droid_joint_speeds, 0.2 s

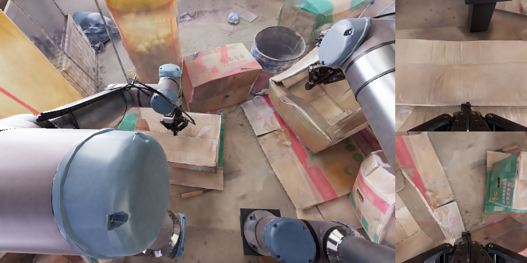R joints -93 -83 -100 -79 99 1, 472 -366 505, 14 14 -98, 3 99 15, 0. L joints -90 -103 -116 -72 92 7, 399 127 238, -36 3 -93, 11 99 0, 1. Camera 82 0 945, 42 3 -91, 3 -100 -1

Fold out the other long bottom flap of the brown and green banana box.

[0.00, 0.00, 0.00, 0.00, 0.00, 0.00, 1.00, 0.01, 0.11, 0.02, -0.13, 0.00, 0.01, 1.00]
